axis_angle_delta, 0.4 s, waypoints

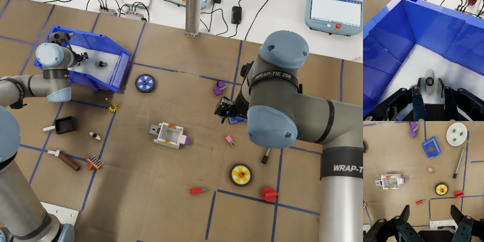R 483 -238 325, -14 1 -99, -7 -100 0, 87. L 724 459 50, 44 23 -87, 47 -88 0, 38. Camera 256 -122 972, 30 7 -95, 22 -98 0

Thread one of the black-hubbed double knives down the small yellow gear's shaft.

left position: 0.2 0.1 0.3; rotation: 0.20 -0.98 -0.01 0.2; gripper: 0.0
